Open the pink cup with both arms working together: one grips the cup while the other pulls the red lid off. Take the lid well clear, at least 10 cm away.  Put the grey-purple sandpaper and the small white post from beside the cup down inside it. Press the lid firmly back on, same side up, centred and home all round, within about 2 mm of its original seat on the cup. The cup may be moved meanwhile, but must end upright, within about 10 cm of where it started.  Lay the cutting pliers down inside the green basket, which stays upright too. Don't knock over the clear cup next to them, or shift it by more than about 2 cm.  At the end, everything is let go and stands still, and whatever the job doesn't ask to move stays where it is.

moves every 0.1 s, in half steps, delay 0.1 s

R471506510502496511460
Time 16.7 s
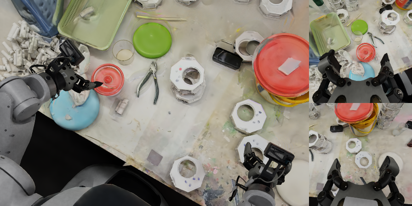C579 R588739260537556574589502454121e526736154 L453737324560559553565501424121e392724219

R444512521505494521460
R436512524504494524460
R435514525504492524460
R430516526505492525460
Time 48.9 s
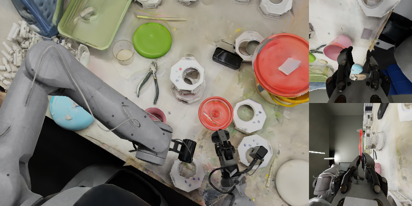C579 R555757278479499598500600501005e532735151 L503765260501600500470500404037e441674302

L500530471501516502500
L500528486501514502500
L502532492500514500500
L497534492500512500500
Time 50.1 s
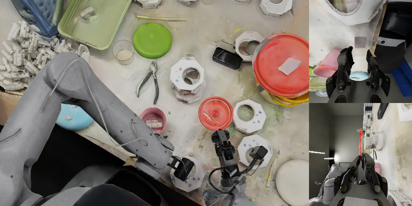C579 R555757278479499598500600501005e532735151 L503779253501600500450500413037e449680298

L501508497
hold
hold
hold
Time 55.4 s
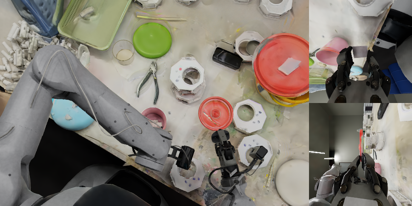C579 R555757278479499598500600501005e532735151 L501767259499600499471499404039e442676302

L504450580501468497500
L502470574501474497500
L501484562502478499500
L503488539502486499500e491474504
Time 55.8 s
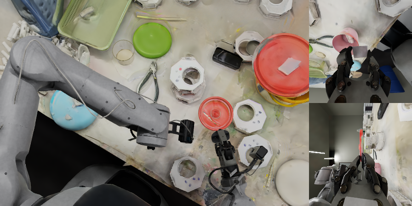C579 R555757278479499598500600501005e532735151 L501759272500600499491499400039e434671304

L503500529502488499500e498478504
L501510533503488501500
L499512530502488499500
L499510523500490500500
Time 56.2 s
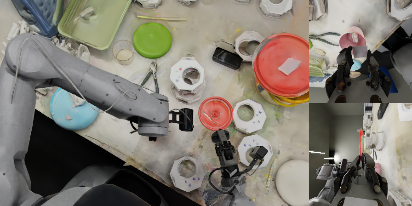C579 R555757278479499598500600501005e532735151 L501759278500600500499500400039e432669305

L497510517500492500500
L500508514500494500500
L499506513500494500500e503490501
L499504513500494500500e503488501
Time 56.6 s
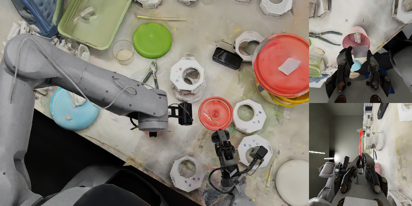C579 R555757278479499598500600501004e532735151 L501761281500600499504499400039e431669305

L501502516503494501500
L505502514
L503502508
hold
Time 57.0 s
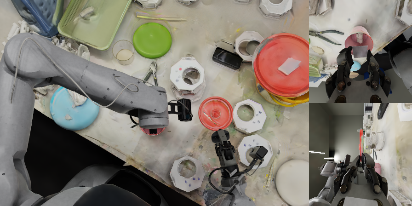C579 R555757278479499598500600501004e532735151 L501762283500600500507500400039e432669305

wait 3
L503528501
L503552501
L498560497498498501500
L499540498
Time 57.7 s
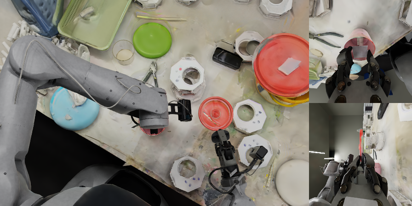C579 R555757278479499598500600501004e532735151 L502769284500600500507500400039e433671304

L500530500
L500528500
L499528498
L499522498
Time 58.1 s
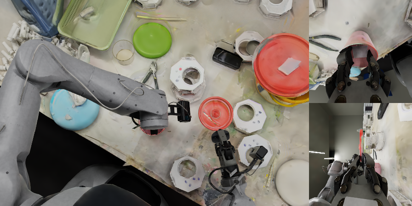C579 R555757278479499598500600501004e532735151 L501775284500600500508500400039e434675304

L500516500
L500514500e498516497
L500512500e498516497
L502512499
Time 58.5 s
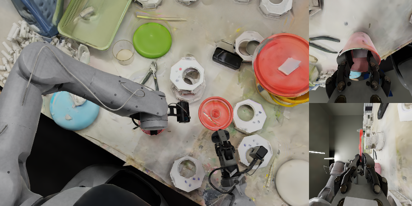C579 R555757278479499598500600501004e532735151 L501778284500600500508500400039e434677303

L503510501
L503510501
L502506499
hold
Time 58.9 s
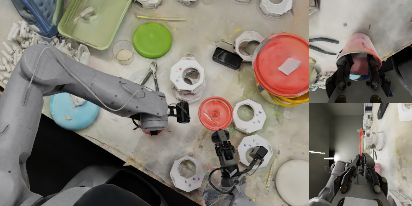C579 R555757278479499598500600501004e532735151 L501780284500600500508500400039e435679303

hold
hold
L500500500502500499514
L500500500500500500506
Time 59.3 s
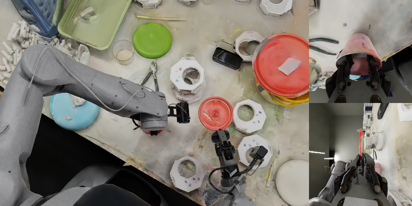C579 R555757278479499598500600501004e532735151 L501781284500600500508500400041e435679303

hold
hold
hold
hold
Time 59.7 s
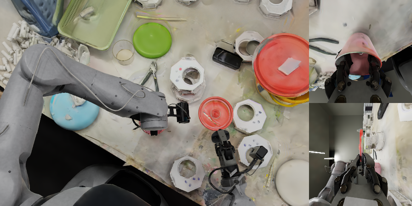C579 R555757278479499598500600501004e532735151 L501781284500600500508500400046e435679303

hold
L500470500
L500440500
L506448505
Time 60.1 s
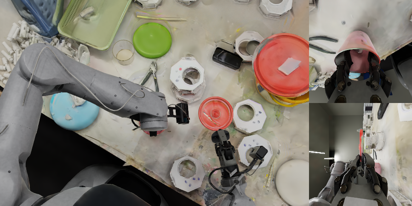C579 R555757278479499598500600501004e532735151 L501778283499600499508499400046e434678303

L506448508
L501436504502502499500
L506436508
R469500497 L504440507
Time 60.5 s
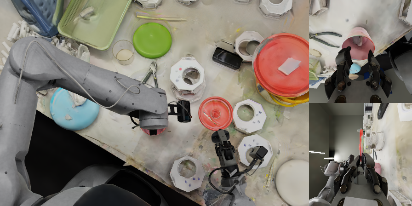C579 R555757278479499598500600501004e531735150 L501766283500600499507499400046e432672304

R442500493503500501497 L500440507500504500500
R429502492 L504438509
R455504494 L504460509
R465500495502500503497 L503482505
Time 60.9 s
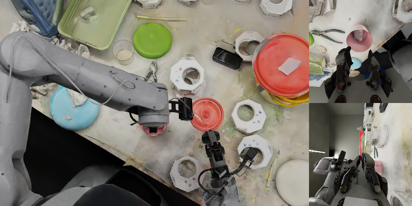C579 R546757277479498598500600502004e527735148 L501756284500600499505499400046e430667305

R466500496 L499496503
R463502496
R471500496 L501498502e504480499
R476500497 L501498502e506476501
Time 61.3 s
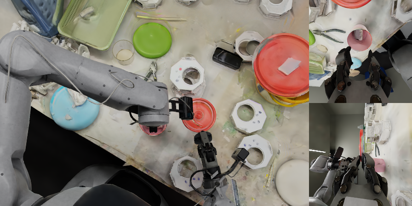C579 R540757277479497598499600503004e523735146 L501755284500600499505499400046e430666305

R479502497503498501497 L501498504
R484500498
R486504497
R486502497
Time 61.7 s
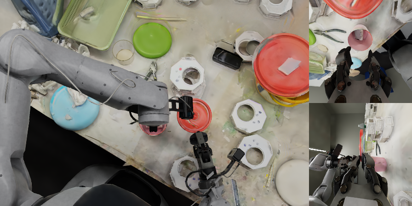C579 R537757276478496598499600504004e522735146 L501754284500600500505500400046e430663305

R484500498
R487500499
R492500498 Le504484499
R494500499 Le504486499
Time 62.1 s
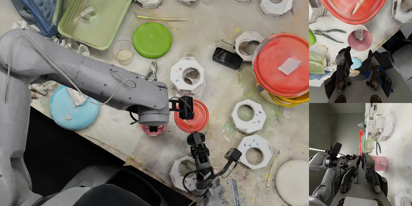C579 R535757276478496598498600504004e520735145 L501754284500600499505499400046e431663305

hold
hold
hold
hold
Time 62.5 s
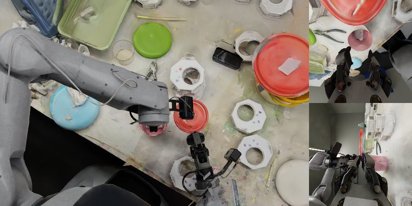C579 R535757276478496598498600504004e520735145 L501754284500600500505500400046e431662305

R469502497 L499500498500500500460
R439502493 L499500498500500500460
R423504490 L499500498500500500467
R426504490 L499502498500500500486
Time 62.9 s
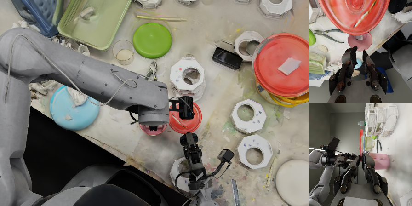C579 R527758275478496598499600504004e516734143 L501754284500600500505500400007e431661305

R426502490
R434502492
R439502493
R441502492
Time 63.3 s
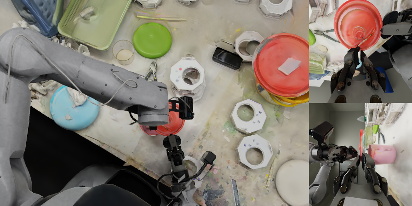C579 R514758274478496598499600504004e509732141 L501754284500600500505500400000e431661305

R447500493 L500502500e504490499
R458502495 L502504499e506488498
R479510497 L500508500
R492520498 L500516500
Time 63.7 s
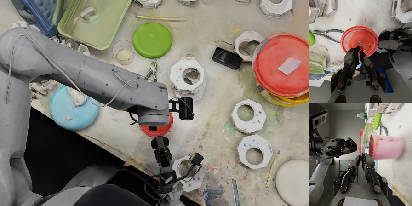C579 R505759273478496597499600504004e505731139 L501755284500600500504500400000e432661305

R500532500e493502512 L498528501
R502534503499502498497 L498538501
R504528502 L497542499
R504518502497500499497 L499542498
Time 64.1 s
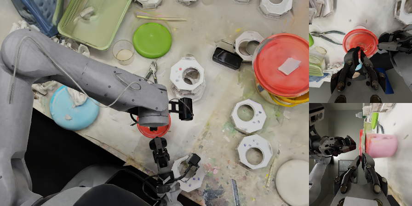C579 R504764272478496598499600503004e504731141 L502760284501600500505500400000e433663305

R504512502494500499497 L499536498
R504514502494500499497 L499530498
R504512499 L499524498
R504512499 L497522499
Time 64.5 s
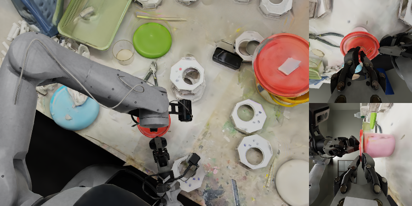C579 R504766273478498598499600502004e504732142 L502766284500600500505500400000e435666305

R504506499 L494516499e497516499
R503504501 L496512501e496514501
L496502501
L496492501
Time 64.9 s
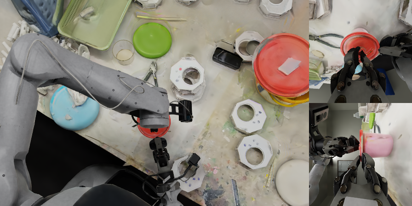C579 R504767272478499598499600501004e504732142 L502767284501600500504500400000e434667305

L494464502501496497500
L498436504503490493500
L504450507503494493500
R502498499 L496468527505486489500
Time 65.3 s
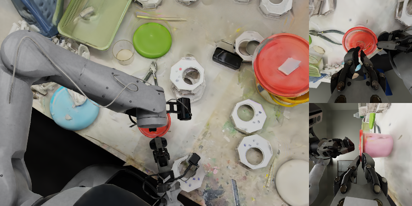C579 R504767273478499598499600501004e504732142 L501760284502600501508501400000e430664305

R502492499 L484472547507474486500
R502486499 L479482565509470482500e421508501
R499480498 L480498567508470480500e423518497
R497484499 L475516563506468481500
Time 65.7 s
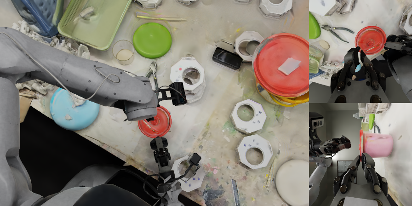C579 R504766273479500598499600500005e504731141 L499755294512599508525505403000e420663306

R497490499 L475522563508470483500
R496494498 L476528560508470483500
R496494498 L474532558508470483500
R497494499 L475538556508470483500
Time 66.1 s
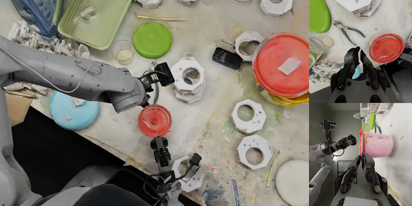C579 R505765272479500598499600500005e504731141 L495760307523596518545505411000e408667304

R496494501 L475542556508468483500
R497496499 L483530531503480491500
R497496499 L484530523503484493500
L490530528504482488500
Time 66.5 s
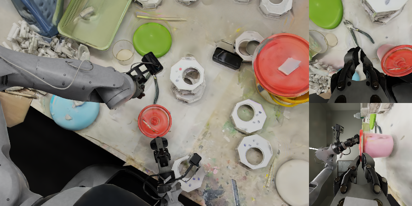C579 R504764272479499598500600500005e504731141 L492766315529592527560504420000e402673302

L483536528503480491500e480536485
L487524516502488496500e486526490
L494520509501490494500
L495520511503490493500
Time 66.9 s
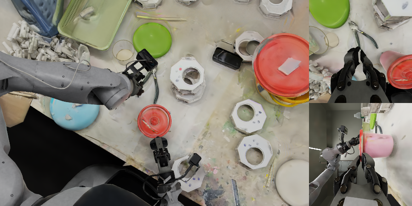C579 R504764272478499598499600501004e504731140 L490771320531589532568502427000e400678300

L493524507501490494500
L495520506501492497500
L496516505501492497500
L499512503502494496500
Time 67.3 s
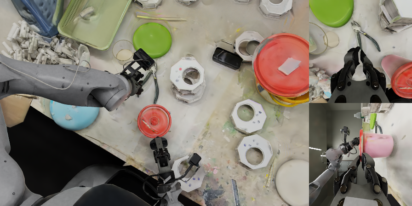C579 R504764272478499598499600501004e504731140 L490775321532588535573501431000e399680299

L497512502501494497500
L498514504501494497500
L499512506501494497500
L498510501
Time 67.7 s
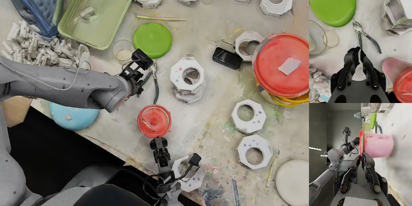C579 R504764272478499598499600501004e504731140 L489777322533587538575500434000e399682298

hold
hold
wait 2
L508520509500504500536
L516536516502506499536
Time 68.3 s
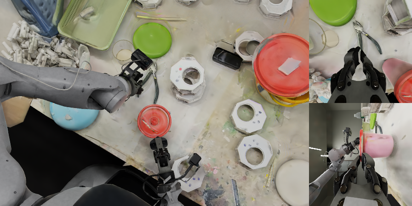C579 R504764272478499598499600501004e504731140 L490778323533587538576500434004e400683298

L514540517500504500527
L510532510498504501508
L507524510
L506522508
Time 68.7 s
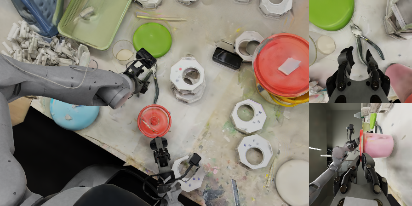C579 R504764272478499598499600501004e504731140 L493784326535586537574499432034e404686298

L504522507
L505518504
L502514503
L503512501
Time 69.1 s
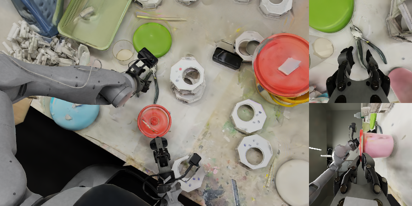C579 R504764272478499598499600501004e504731140 L494788327535586537573499432034e406688298

L502512503
L504512502
L501510502
L500508500
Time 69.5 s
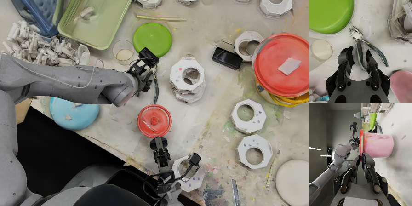C579 R504764272478499598499600501004e504731140 L495789328535586537573499432034e407689298

L499504498
hold
hold
L499502498500500500465
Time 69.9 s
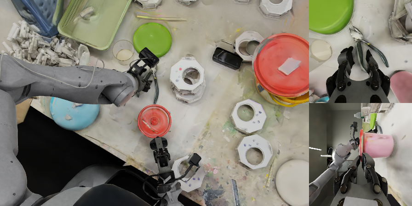C579 R504764272478499598499600501004e504731140 L495790328535586537573499432034e408689298

L499502498500500500465
L499502498500500500478
L499500498500500500485
L499500498500500500485
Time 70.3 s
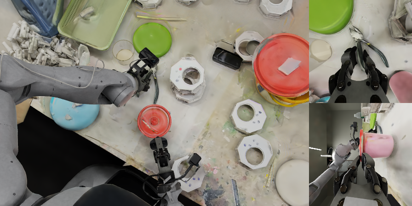C579 R504764272478499598499600501004e504731140 L495790328535586537573499432016e408689298

L499500498500500500485
L498470501
L498440501
L505442511
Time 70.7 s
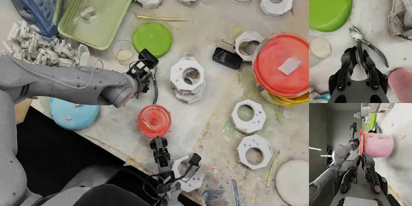C579 R504764272478499598499600501004e504731140 L494788326534587536573499432016e406688298

L502440518503502498490
L494430519
L494416526503504498490
L501444519
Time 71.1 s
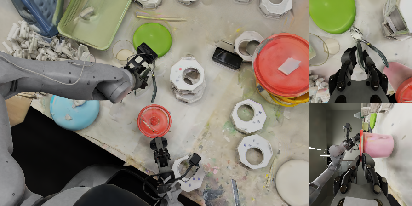C579 R504764272478499598499600501004e504731140 L492776328534587535572499431016e402682299

L494448526e475484495
L483442531e467480494
L479428543503502498490
L475434548
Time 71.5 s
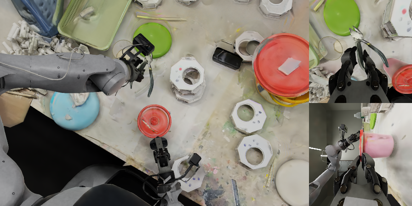C579 R504764272478499598499600501004e504731140 L489766332535587534571499430016e396677299

L469440557
L463446559504502499490
L478464542
R489490512500494500497 L475472546
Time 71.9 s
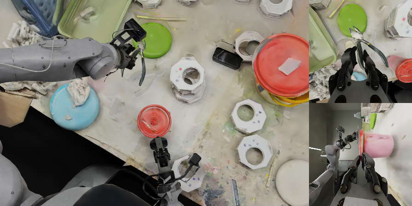C579 R504764272478499598499600501004e504731141 L483757340535587534569499428016e390671297

R476480526500490500497 L467474551503502498490
R475468534502488499497 L453468570
R486478522502492499497 L472476548
R478486532502490499497 L472484548502500499490
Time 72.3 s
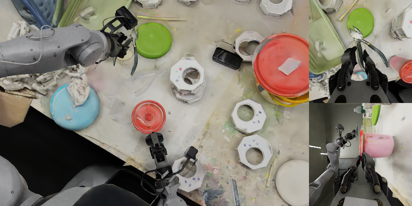C579 R500761276472499596499600500004e505732144 L476754348536587534569500427016e387669295

R461492546499484498496 L466488552502504499490
R453484559500480500497 L450484573e486506490
R474488537502488499497 L469486547e491508494
R474492537502490499497 L469496543502500499490
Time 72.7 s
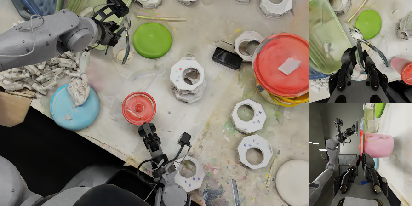C579 R493759284462500593499600500004e506735152 L470752357537587533567500426016e385669295

R461500546499484498497 L463504549
R451494560500480500497 L450502568502500499490
R474494540502488499497 L470500542
R473498538502490499497 L472506541
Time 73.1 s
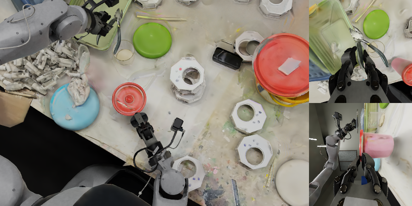C579 R485758292453500588499600500004e508736162 L462753366538587532566499425016e385670294

R461506546500484500497 L469512547502504499490
R456500552500482500497 L456514556
R474496540502488499497 L469508540
R480504531502490499497 L480512531
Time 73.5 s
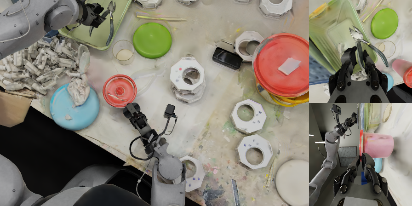C579 R478759300444500583499600500004e510736172 L455756374539587532565499424016e387671295

R482512527500492500497 L486516526502502499490
R482512527500492500497 L482516524
R485508520500492500497 L485512520
R488506518499494498497 L491508518
